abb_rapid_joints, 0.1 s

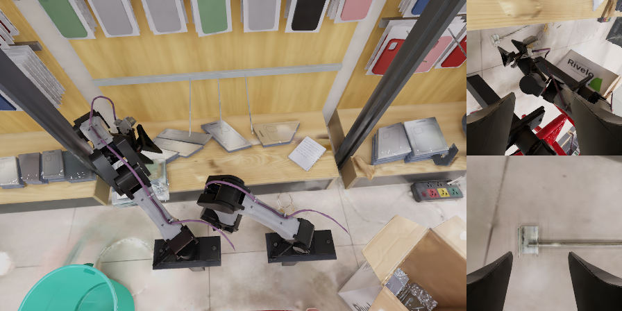R joints 67 151 46 37 24 45, 166 84 61, 51 17 -85, 29 -96 -1, 60. L joints 38 123 101 -87 42 26, 310 302 414, 22 -68 -70, 25 -66 71, 60. Camera -180 24 1282, 48 0 -88, -5 -100 -2
T_ROB_R: MoveAbsJ [66.9,151.2,46.4,37.3,23.7,45.3], vmax, fine, tool0;
T_ROB_R: g_MoveTo 60.2;
T_ROB_L: MoveAbsJ [38.0,122.7,100.8,-87.4,42.0,25.6], vmax, fine, tool0;
T_ROB_L: g_MoveTo 59.8;

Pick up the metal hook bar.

T_ROB_R: MoveAbsJ [68.7,153.7,49.2,38.4,27.4,46.3], vmax, fine, tool0;
T_ROB_R: g_MoveTo 59.7;
T_ROB_L: MoveAbsJ [38.3,122.9,102.3,-87.1,43.8,25.4], vmax, fine, tool0;
T_ROB_L: g_MoveTo 59.6;
